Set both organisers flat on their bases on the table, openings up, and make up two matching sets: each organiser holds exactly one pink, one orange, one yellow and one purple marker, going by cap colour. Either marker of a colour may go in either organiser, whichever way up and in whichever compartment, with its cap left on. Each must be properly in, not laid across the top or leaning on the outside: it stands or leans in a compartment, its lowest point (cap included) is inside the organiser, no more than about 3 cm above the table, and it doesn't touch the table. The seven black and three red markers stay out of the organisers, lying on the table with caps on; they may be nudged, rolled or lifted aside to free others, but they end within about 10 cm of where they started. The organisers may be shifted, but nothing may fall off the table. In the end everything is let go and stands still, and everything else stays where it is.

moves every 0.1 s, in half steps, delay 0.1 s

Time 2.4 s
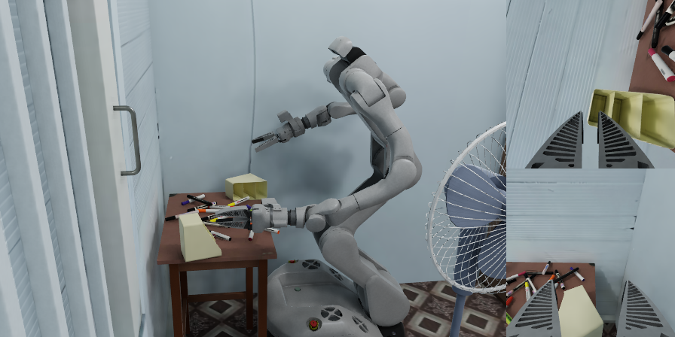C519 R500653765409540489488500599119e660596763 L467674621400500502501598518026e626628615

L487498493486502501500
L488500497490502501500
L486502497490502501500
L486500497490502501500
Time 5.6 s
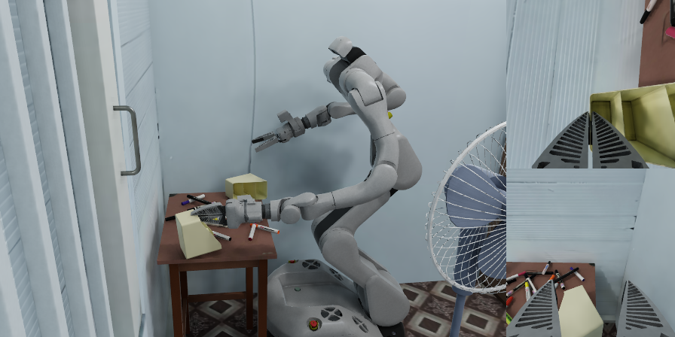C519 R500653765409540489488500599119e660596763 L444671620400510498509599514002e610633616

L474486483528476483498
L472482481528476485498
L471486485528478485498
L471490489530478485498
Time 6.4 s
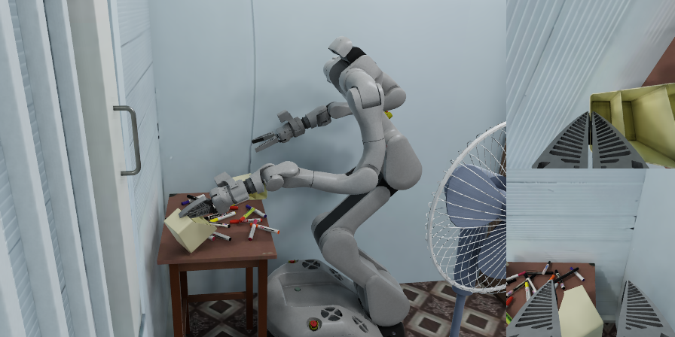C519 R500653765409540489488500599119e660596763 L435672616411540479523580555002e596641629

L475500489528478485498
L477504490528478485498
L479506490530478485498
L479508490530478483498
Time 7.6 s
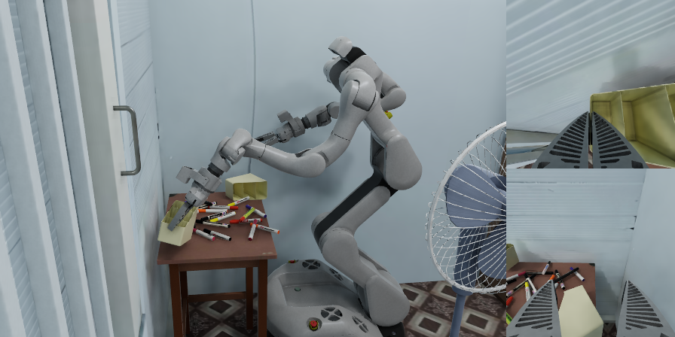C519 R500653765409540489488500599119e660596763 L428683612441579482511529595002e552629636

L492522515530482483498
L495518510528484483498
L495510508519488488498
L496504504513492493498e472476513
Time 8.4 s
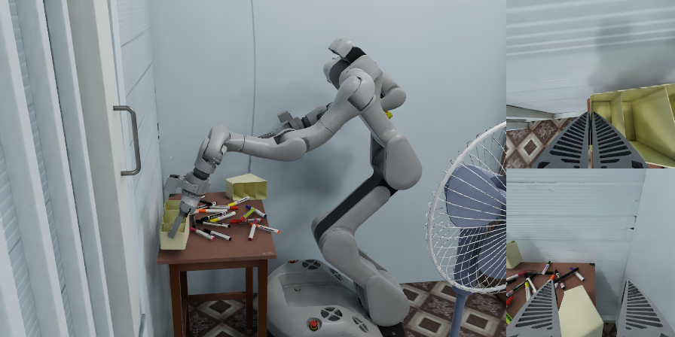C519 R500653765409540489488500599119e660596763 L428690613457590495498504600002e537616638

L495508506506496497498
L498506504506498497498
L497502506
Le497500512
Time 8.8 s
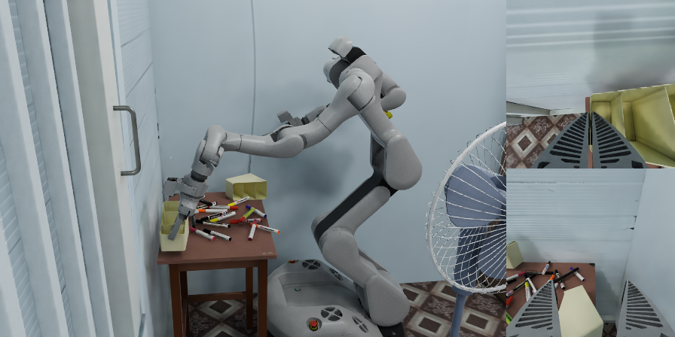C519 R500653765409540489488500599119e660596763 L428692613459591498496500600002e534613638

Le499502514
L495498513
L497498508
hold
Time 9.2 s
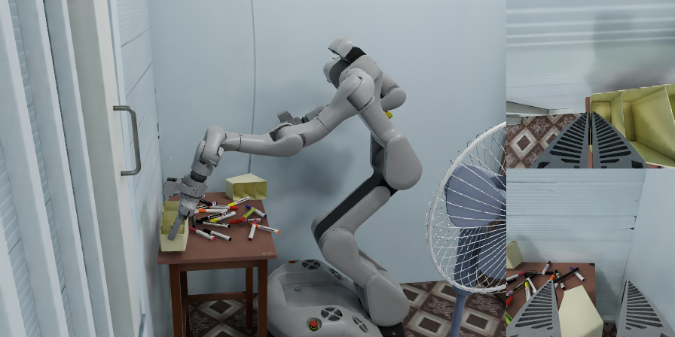C519 R500653765409540489488500599119e660596763 L427692613459591498496500600002e534613639

hold
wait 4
L498512496500496500498
L499526494500492500498
L498530502
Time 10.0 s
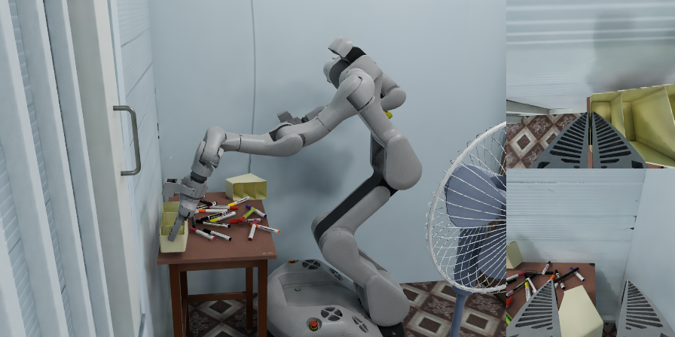C519 R500653765409540489488500599119e660596763 L428693612459591497493500600002e534613639

L497526508
L497518506
L498512504
L500506504500502500522
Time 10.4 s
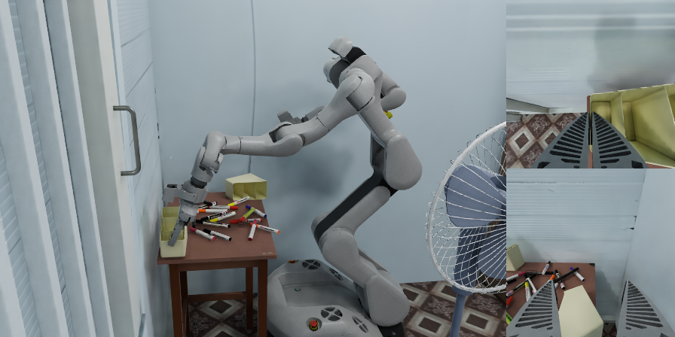C519 R500653765409540489488500599119e660596763 L427698612459591497492500600002e534614640

L500502504500502500522
L508484503500500500516
L518466502
L530452497502500500511
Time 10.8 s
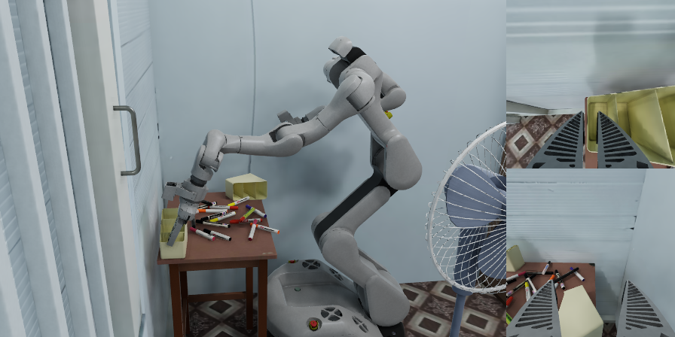C519 R500653765409540489488500599119e660596763 L427695614459591498493500600022e535614640

L537446496504502502511e522528500
L535466490507510513506e547550495
L524488503512520521500
L540502502508528521500
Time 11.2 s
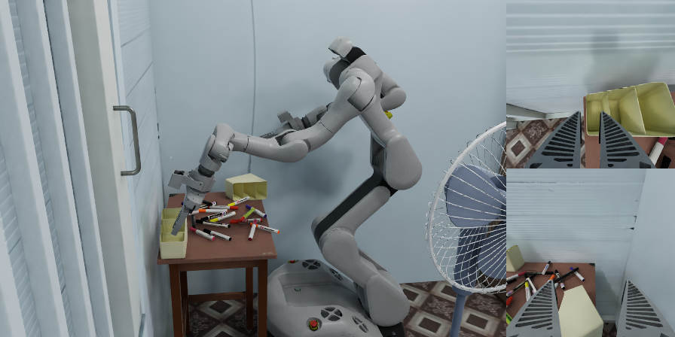C519 R500653765409540489488500599119e660596763 L431684614452588505499495600032e541620638

L556502506504530519500
L587512499497532514500e627542399
L592516504493532511500
L558514500493520505500
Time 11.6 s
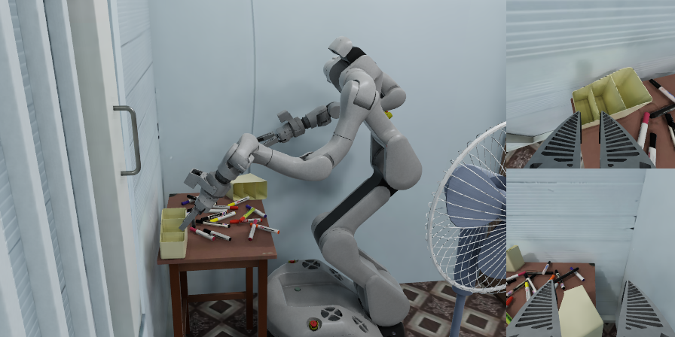C519 R500653765409540489488500599119e660596763 L440682619443580520523493597032e561629624

L553514512494520503500e565506461
L561506529493528505500e575502456
L555510514492522503500
L555512516492522503500
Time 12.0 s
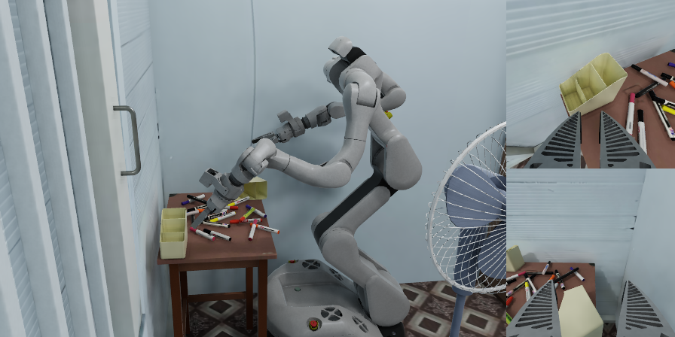C519 R500653765409540489488500599119e660596763 L452682623443578526540499592032e576631615

L563508531492530503500
L552510524494524501500e555482458
L552512520492524501500e551476455
L564512525488530501500
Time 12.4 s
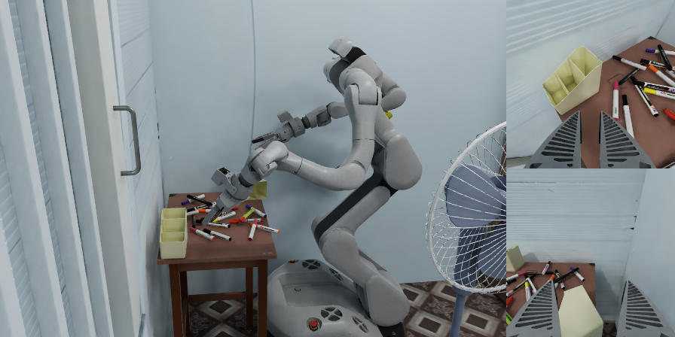C519 R500653765409540489488500599119e660596763 L460682628445577532554503584032e585630611

L548512519492522501500
L548512521492522499500
L557512530490530499500e537458454
L564512537488538499500e536442442
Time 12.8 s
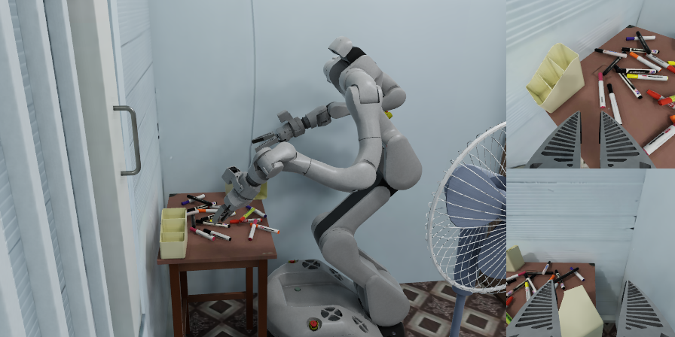C519 R500653765409540489488500599119e660596763 L470683635451579538570508571032e593626605

L566518523484538498500
L560518524486538497500
L559518532488538495500e506446460
L551516528488538497500e497436455
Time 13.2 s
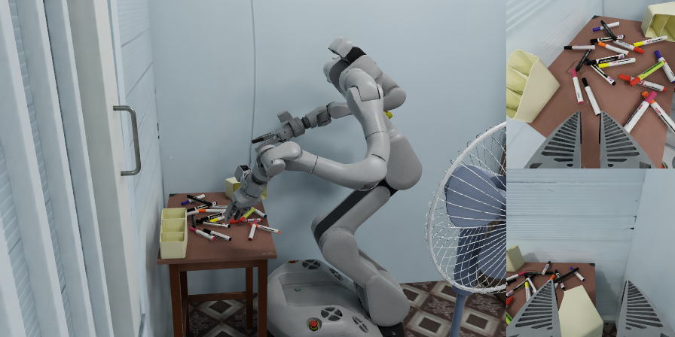C519 R500653765409540489488500599119e660596763 L481685640462582542584513552032e597618597

L548516517486538497500
L544516517487536495500
L538514520488536495500
L529512515488536495500e457438471
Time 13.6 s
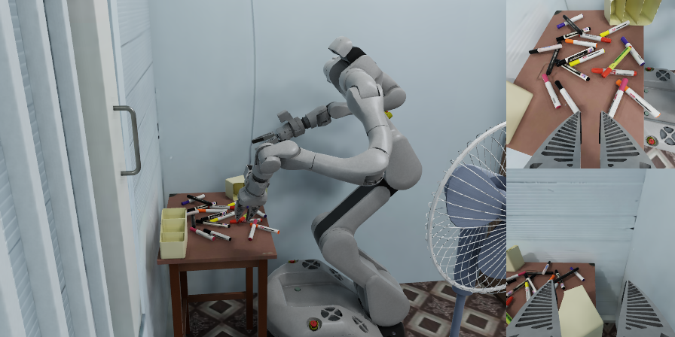C519 R500653765409540489488500599119e660596763 L492689646478587544596513524032e593607591

L525512511488536495500e449432472
L515508496486536497500
L510506501488534497500
L500500500492520499500e460468494
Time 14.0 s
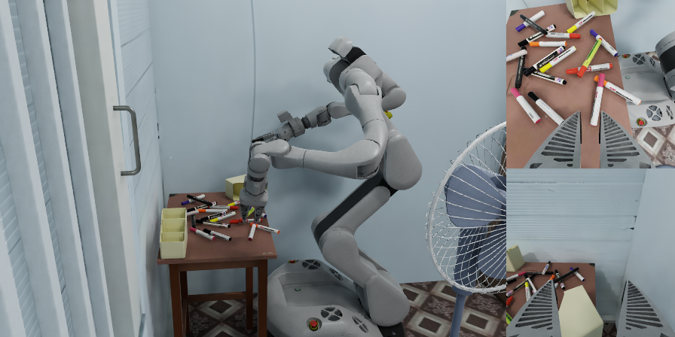C519 R500653765409540489488500599119e660596763 L498693650492591542600509501032e585600588

L494500497496510500500
L498506498498508500500
L502510502498508500500e478478496
L504510504498508498500e476472495
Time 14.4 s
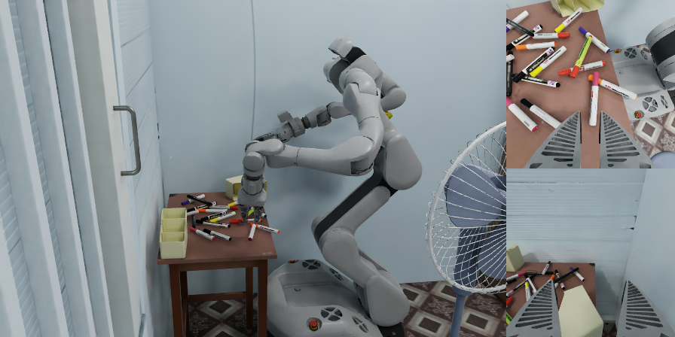C519 R500653765409540489488500599119e660596763 L499694650497592540599507491032e580597587

L494502495496506500500
L494502497498506502500
L502508502498506500500
L504508502e484482498
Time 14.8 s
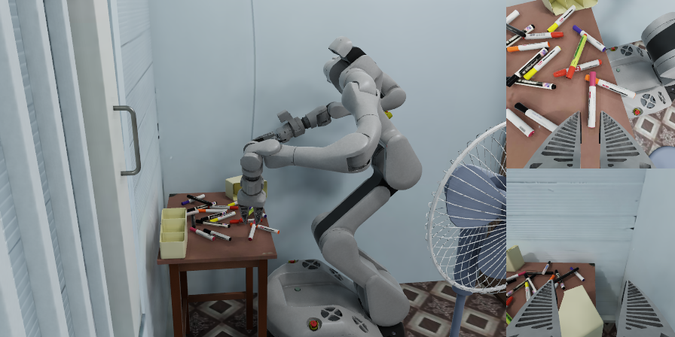C519 R500653765409540489488500599119e660596763 L499696651499592538599507486032e576594587

Le488480497
L491492491
L496496498
hold
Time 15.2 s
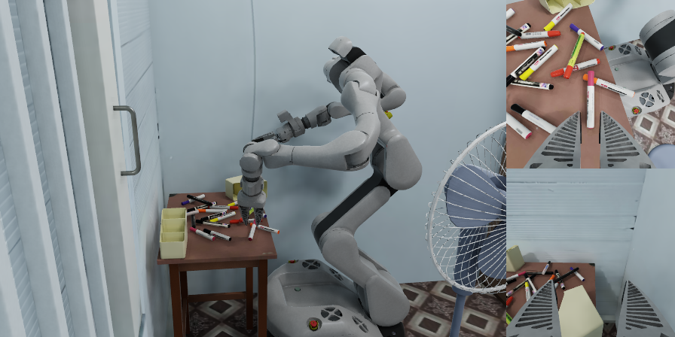C519 R500653765409540489488500599119e660596763 L499696651500593538599506485032e575592587

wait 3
L500524504502500498500
L499550508506502499500
L499556510
L501548508e479504506
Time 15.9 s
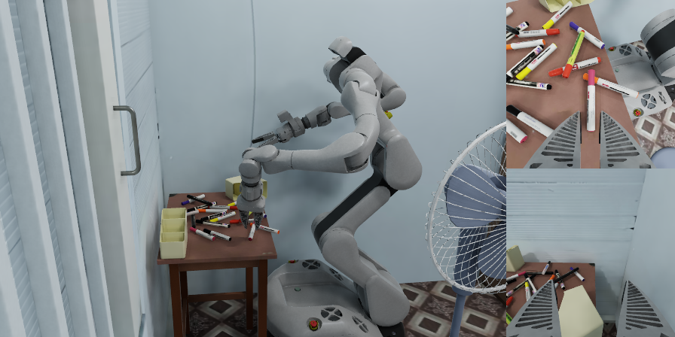C519 R500653765409540489488500599119e660596763 L499701652500592540599506485032e574594588

L503536508e480492502
L490514497
L490508497
L500510500
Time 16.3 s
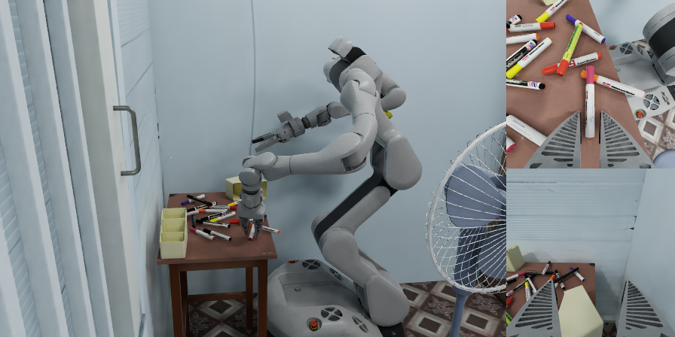C519 R500653765409540489488500599119e660596763 L499708653501591540599506485032e571594589

L500506500500500500475
L500504500500500500475e488484499
L502504500500500500490e486482497
L500500500
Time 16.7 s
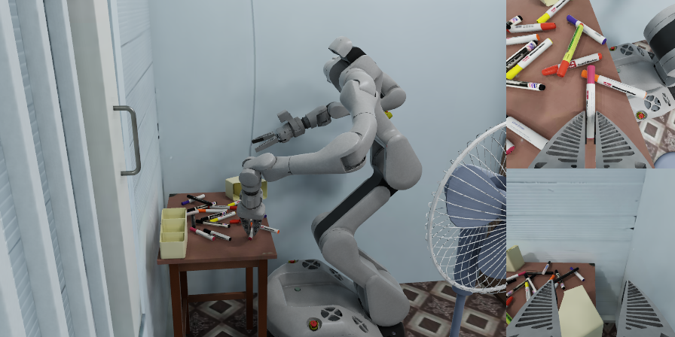C519 R500653765409540489488500599119e660596763 L499708654500591541599507485014e571594589

L500500500500500500500
L510510503
L506506503500500498514
L504504500
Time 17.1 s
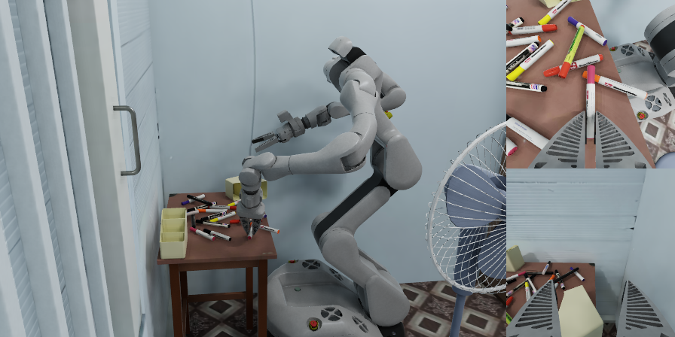C519 R500653765409540489488500599119e660596763 L498708655500591541599507485015e571594589

L504504500500500500496
L504504500500500500488
L504504500500500500493
L504502498
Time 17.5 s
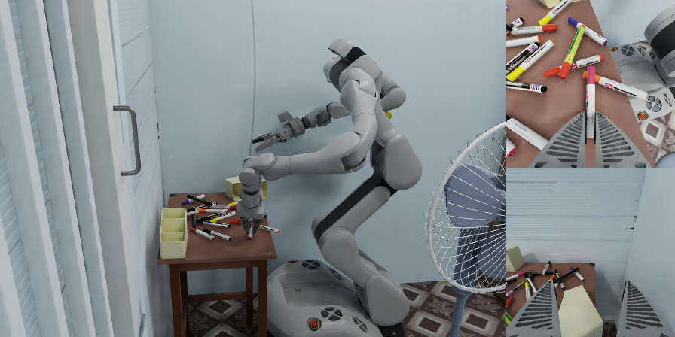C519 R500653765409540489488500599119e660596763 L498708655500591542599507485015e571594589

L504502498
L504502500
L502502500
hold
L493490491498502504493
L484476484497506508493
L455456465492510519494
L433446449489514527490
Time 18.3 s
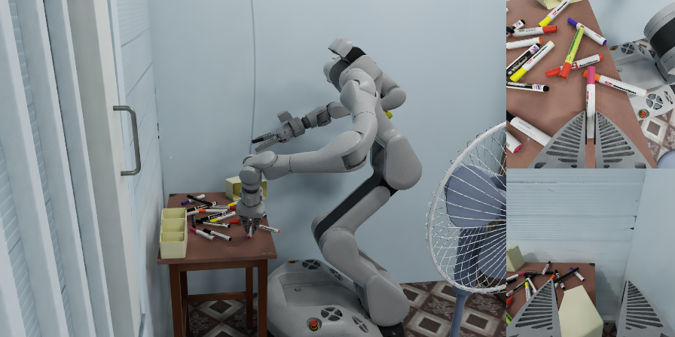C519 R500653765409540489488500599119e660596763 L497705653497591540598511482014e571592588

L431448448487514527490
L436456455486512523490
L438458459488510521490
L457470473493506513490
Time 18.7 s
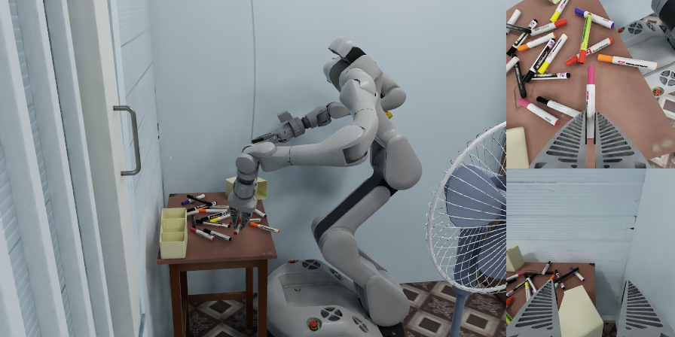C519 R500653765409540489488500599119e660596763 L484696643485593532592525471014e572587586

L455472471491506513490
L445466466486508517490
L438460463484510520490
L456470477489506513490
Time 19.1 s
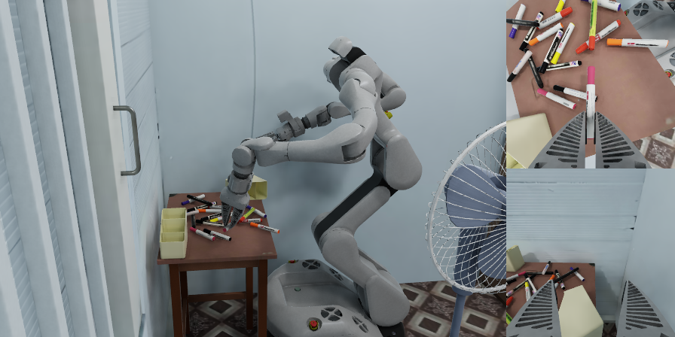C519 R500653765409540489488500599119e660596763 L474691636477594525588531464014e571585586

L456468479489508513490
L445464472484510516490
L441462470482510518490
L441462472480510520490
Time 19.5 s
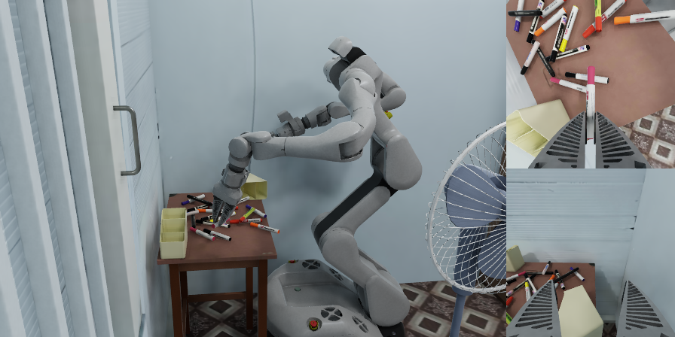C519 R500653765409540489488500599119e660596763 L466686631470594518583535457014e570584586

L438460473478512520490
L446464482482512516490
L446462482482512518490
L438460475476512520490
